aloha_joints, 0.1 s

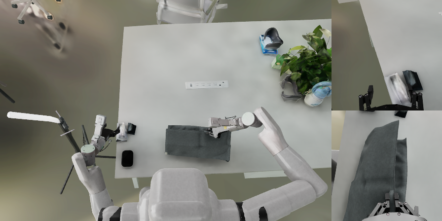R joints 53 69 -58 -102 29 16 64, 400 -192 179, 11 63 -77, 99 1 15, 9. L joints 3 16 -23 -116 16 56 -54, 465 333 122, 78 -22 -59, -27 -96 -1, 70. Camera 3 47 1225, 45 -2 -89, -4 -100 0
[0.050, 0.273, -0.408, -2.018, 0.271, 0.974, -0.946, 1.00, 0.932, 1.211, -1.013, -1.785, 0.501, 0.288, 1.115, 0.13]

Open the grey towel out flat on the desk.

[0.050, 0.273, -0.408, -2.018, 0.271, 0.974, -0.946, 1.00, 0.788, 1.381, -1.044, -1.969, 0.521, 0.208, 0.933, 0.00]
